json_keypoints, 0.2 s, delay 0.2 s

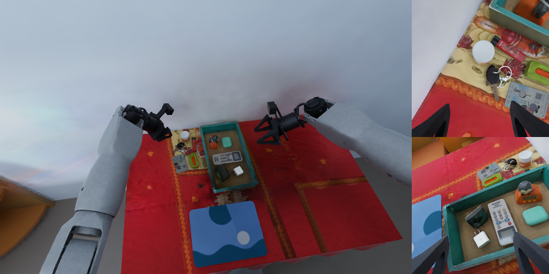R 565 -195 214, -2 85 -53, 94 -16 -29, 65. L 686 165 140, 26 -43 -87, -86 -51 -1, 61. Base. Head -8 56. Camera 171 53 856, 54 -7 -84, -13 -99 -1
{"right": {"points": [566.5, -296.6, 277.6, 524.6, -188.1, 226.1, 604.6, -202.0, 201.5]}, "left": {"points": [654.5, 215.9, 244.2, 650.8, 144.0, 140.1, 720.4, 185.0, 140.6]}, "base": [0.0, 0.0, 0.000], "head": [-0.143, 0.977]}

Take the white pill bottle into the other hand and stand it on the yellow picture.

{"done": true}
